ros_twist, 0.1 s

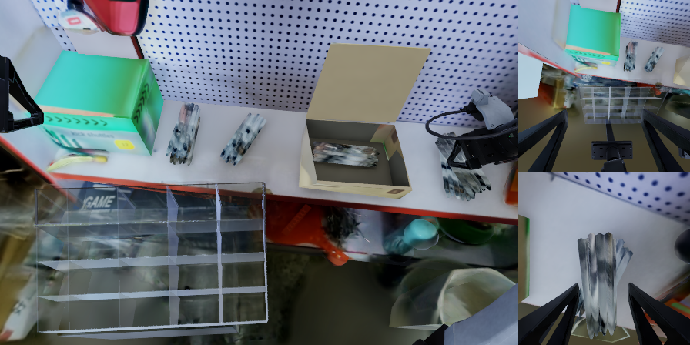R 372 -459 56, 26 4 -96, 17 -99 1, 68. L 279 275 312, 45 0 -89, 1 -100 1, 98. Camera 56 -3 550, 51 -4 -86, -5 -100 2

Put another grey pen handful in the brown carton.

right_twist: {linear: {x: -0.004, y: -0.001, z: -0.004}, angular: {x: -0.01, y: 0.03, z: 0.02}}
right_gripper: {position: 0.064}
left_twist: {linear: {x: 0.000, y: 0.000, z: 0.000}, angular: {x: 0.00, y: 0.00, z: 0.00}}
left_gripper: {position: 0.098}
